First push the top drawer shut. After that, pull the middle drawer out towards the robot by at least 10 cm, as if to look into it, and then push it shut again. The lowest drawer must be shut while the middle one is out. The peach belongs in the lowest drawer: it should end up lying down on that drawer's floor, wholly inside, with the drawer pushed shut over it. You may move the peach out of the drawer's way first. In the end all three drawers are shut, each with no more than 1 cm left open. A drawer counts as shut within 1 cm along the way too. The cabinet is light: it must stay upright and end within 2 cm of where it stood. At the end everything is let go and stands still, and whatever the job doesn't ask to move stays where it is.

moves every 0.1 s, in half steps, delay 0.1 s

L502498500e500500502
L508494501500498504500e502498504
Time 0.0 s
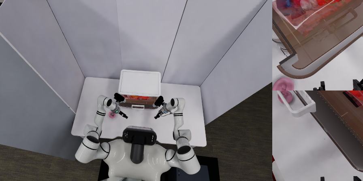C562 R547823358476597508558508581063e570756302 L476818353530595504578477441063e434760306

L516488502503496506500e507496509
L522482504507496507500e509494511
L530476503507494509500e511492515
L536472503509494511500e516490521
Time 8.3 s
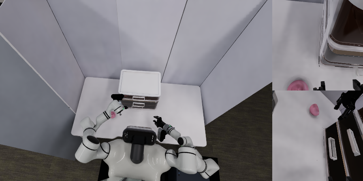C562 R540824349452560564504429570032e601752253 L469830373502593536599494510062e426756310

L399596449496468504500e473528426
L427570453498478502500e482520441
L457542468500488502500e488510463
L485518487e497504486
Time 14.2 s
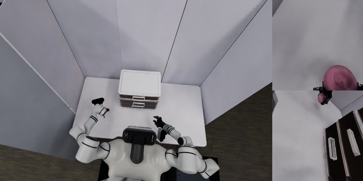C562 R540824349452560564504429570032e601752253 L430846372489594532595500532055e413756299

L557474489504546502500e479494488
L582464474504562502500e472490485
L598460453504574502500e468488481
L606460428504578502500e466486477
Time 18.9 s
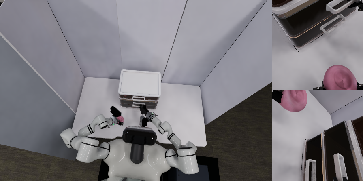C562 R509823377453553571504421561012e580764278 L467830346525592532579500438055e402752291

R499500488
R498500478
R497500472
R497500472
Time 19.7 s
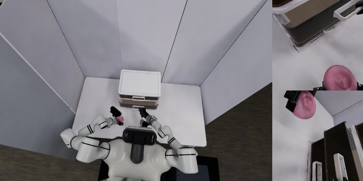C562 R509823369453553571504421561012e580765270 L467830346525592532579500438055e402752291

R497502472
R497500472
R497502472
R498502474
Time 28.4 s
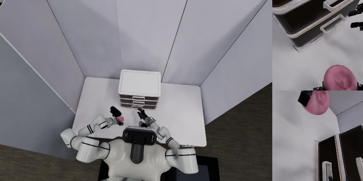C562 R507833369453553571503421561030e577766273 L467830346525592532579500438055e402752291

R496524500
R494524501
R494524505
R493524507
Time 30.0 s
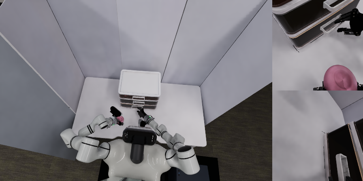C562 R507848379453553570503421562025e563764290 L467830346525592532579500438055e402752291

R500500500500500500482
R502502500500500500489
R502502500500500500489
R500502500500500500489
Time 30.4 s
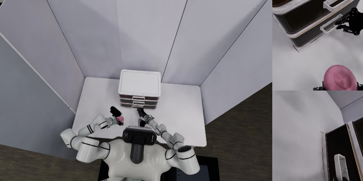C562 R506848379453553571504421561012e563763290 L467830346525592532579500438055e402752291

R501502488
R500500476
R499502470
R499502472
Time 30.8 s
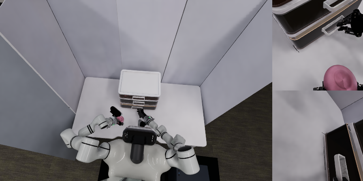C562 R506848377453553571504421561012e564764287 L467830346525592532579500438055e402752291

R499502472 L509500507502498498500
R499502470 L517500514502494498500
R499502470 L522500518502492498500
R499502472 L522500520502494500500
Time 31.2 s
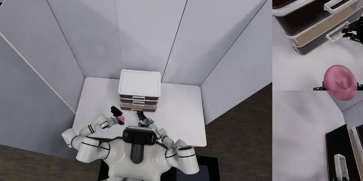C562 R506848371453553571504421561012e566766281 L470830347525591533580500440055e404753292

R499502472 L520500520502494500500
R499502470 L522498520504492498500
R499502470 L522500518504492498500
R499502470 L522500516502494500500
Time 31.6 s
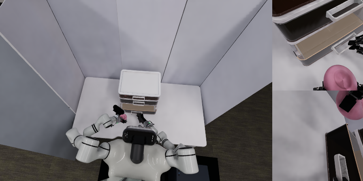C562 R505848365453553571504421561012e567768274 L474830351524590536583500444055e409756294

R499502470 L520500518502494500500
R499502470 L520500520502492498500
R499502470 L520500518502492500500
R499502470 L522500518504492500500
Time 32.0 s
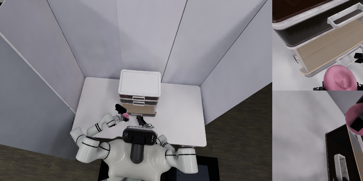C562 R505848360453553571504421561012e567768268 L478830355523590538586500449055e414758296

R499502470 L522500518504494498500
R499502472 L522500516502494498500
R499502472 L522500518502492498500
R499502472 L522500518502494500500
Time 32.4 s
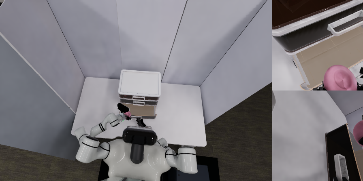C562 R505848354453553571504421561012e567768263 L483831358522589541588500453055e419760297

R500502480 L511500511
R500502482 L511498511502496500500
R500502480 L511500513502494500500
R500502480 L515500513502494498500e510496517
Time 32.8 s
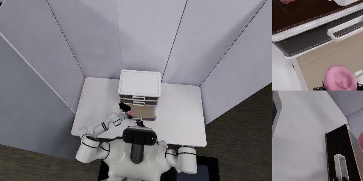C562 R505848350453553571504421561012e567768259 L485831361520588543590501456055e423761299

R500502482e509498493 L511500513e506494520
R500502482e509498493 L509500511502498500500
R500502484 L511500509
R501502486 L511498509502496500500
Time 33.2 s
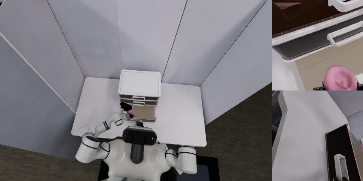C562 R504848347453553571504421561012e568768257 L488831363520588544591500459055e425761301

R501502486 L509498509
R501502488 L507500507e502490520
R501502488 L507500507500496500500e498488524
R501502488 L505500508
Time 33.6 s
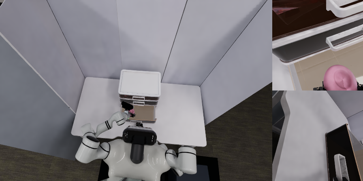C562 R504848345453553571504421561012e568767255 L490831364519587545592500461055e427760303

R501502490 L505500506
R501502492 L504502504500498500500
R501502492 L506500501
R501502492 L504500504
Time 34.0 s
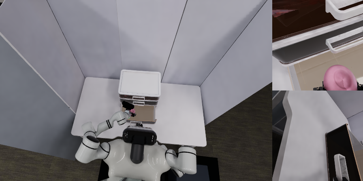C562 R504848343453553571504421561012e568767254 L491831365518587545592500462055e427759305

R501502492 L503500506502498500500e496490516
R501502494 L503498506e496488518
R501502494 L502500504
R501502492 L502502504500498500500
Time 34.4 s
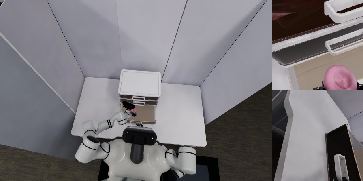C562 R504848342453553571504421561012e568767253 L492831366518587546593500463055e428758307

R501502492 L502502502
R501502492 L504498504
R501502494e510500503 L503498506
R501502494e510500503 L504500504500498498500e499490514
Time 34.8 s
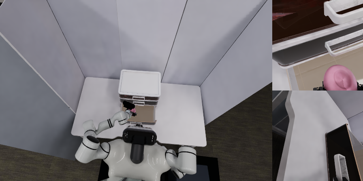C562 R504848341453553571504421561012e568767252 L492831367518587546593501463055e428758308

R501502494 L504500502e500490516
R501502494 L502500504502500502500
R501502494
R502502496
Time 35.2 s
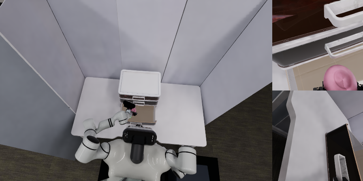C562 R504848340453553571504421561012e569767253 L493831367518586547593500464055e429757310

hold
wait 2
L500510504
L501520506
L505524506
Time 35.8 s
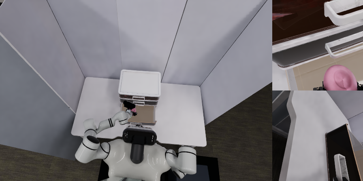C562 R504848340453553571504421561012e569767252 L493832368517586547593501464055e429757309

L505524506
L505524506
L505522506e505494512
L507522505e503492514
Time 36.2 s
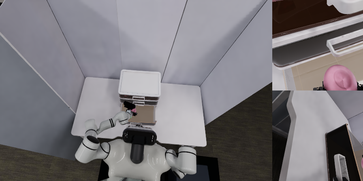C562 R504848340453552571504421561012e569767252 L494837369517587547594500465055e431758309

L503522508
L503524506
L506524503
L506522503
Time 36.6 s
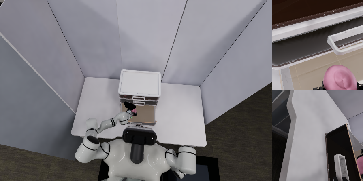C562 R504848340453552571504421561012e569767252 L494842370517587547593501464055e432757311

L504522504
L504524504e507494511
L504524502e507492513
L502522504
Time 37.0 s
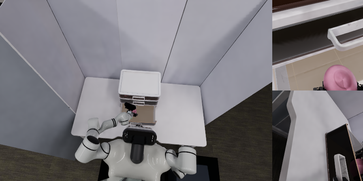C562 R504848340453552571504421561012e569767252 L495847371517586547594500465055e434757311

L500524502
L504520500
L504518498
L502516498
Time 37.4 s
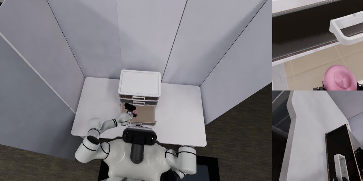C562 R504848340453552571504421561012e569767252 L494852371517586547593501464055e436757311

L502516498e507494509
L502510500500498498508e503494510
L502500502500500500508
L500500500500500500506
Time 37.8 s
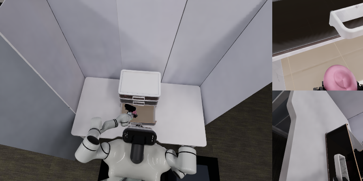C562 R504848340453552571504421561012e569767252 L495854371518586547594500465059e437757312

hold
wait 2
L497504494
L495508488
L495510484
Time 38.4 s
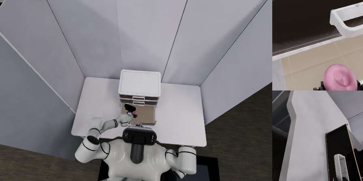C562 R504848340453552571504421561012e569767252 L494855371517586547594500465062e437757312

L497508484
L498502482
L496498482e488496503
L495498490e491492509
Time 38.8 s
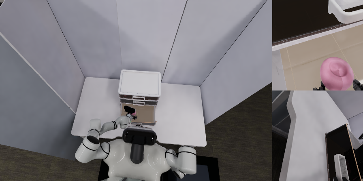C562 R504848340453552571504421561012e569767252 L493856367518586547594500465062e436758310

L494488499
L500476496
L498474496
L496474496
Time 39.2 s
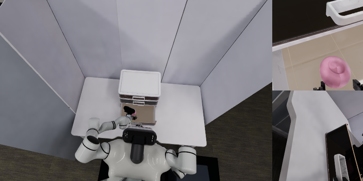C562 R504848340453552571504421561012e569767252 L493853366518586547593500464062e433757311

L496474498
L496472500
L496484500
L498494502
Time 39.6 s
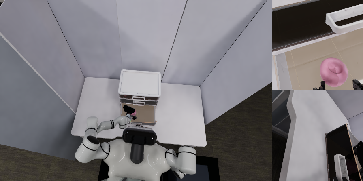C562 R504848340453552571504421561012e569767252 L492848365518586547594500465062e430756312

Le499494508
Le499494508
hold
hold
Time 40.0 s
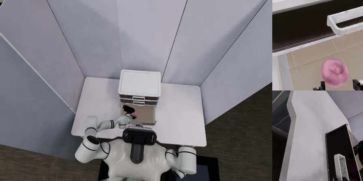C562 R504848340453552571504421561012e569767252 L492848365517586547594500465062e430755313

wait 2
L500490500
L500478498
L498474500
L498474502
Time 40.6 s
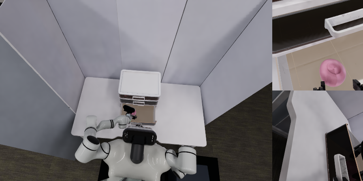C562 R504848340453552571504421561012e569767252 L493845365518586547593500464062e429754314

L498472500
L498472500
R501500512 L496474500
R500500522 L494474501
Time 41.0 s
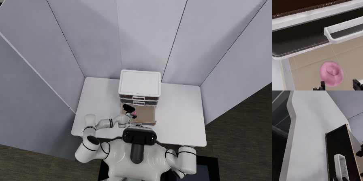C562 R504848340453552571504421561012e569767253 L493839364518586547594500465062e427752315

R501500528 L494474501
R501500528 L490474501
R501500528 L488476499
R501500530 L484478498
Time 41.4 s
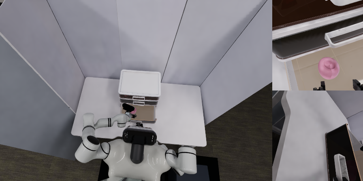C562 R504848345453552571504421561012e569767257 L491834364518586547593500465062e425751316

R501500530 L482480498
R499500528 L480482498
R499500528 L478482496
R499500528 L476484496
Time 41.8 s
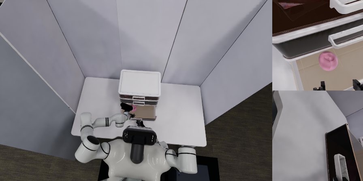C562 R505848351453552571504421561012e569768262 L488830363518586547593500464062e421749317

R499500528 L476486496
R499500528 L476484496
R498500526 L478484496
R498500526e505496536 L476484498
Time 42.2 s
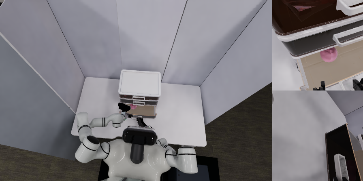C562 R505848357453552571504421561012e569768267 L484827362518586547593500464062e417747316

R501500528e506496538 L476486496
R501500528 L476486496
R498500526 L478486496
R500500526 L478484496
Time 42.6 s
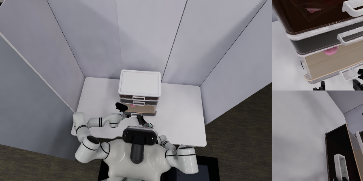C562 R505848362453552571504421561012e570767274 L480824360518586547593500464062e412745315

R500500526 L476484496
R498500526 L476484496
R498500526 L476484496
R500500526 L478484496
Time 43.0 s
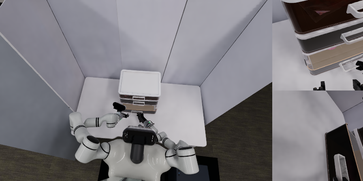C562 R506848368453552571504421561011e569766280 L475820359518586547593500464062e408742314

R500500526 L478486496
R501500528 L478486496
R499500528 L484492500
R498500526 L492496501
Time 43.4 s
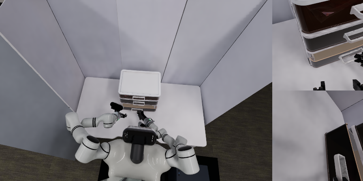C562 R506848373453552571505421561012e568764286 L471817358518586547594500465062e404739313

R498500524 L500498500
R498500522
R498500520
R498500518
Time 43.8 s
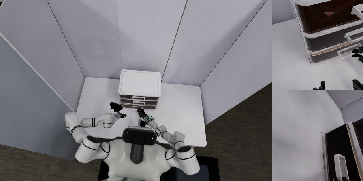C562 R507848379453552571504421561011e565762292 L471817358518586547594500465062e404739313

R497500508
hold
R496500498500498500521
R496500498500498500521
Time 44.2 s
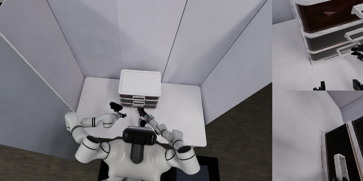C562 R507848380453553571504421561013e563761294 L471817358518586547594500465062e404739313

R494498499500498500516
R482492498
R490496499
R494496501
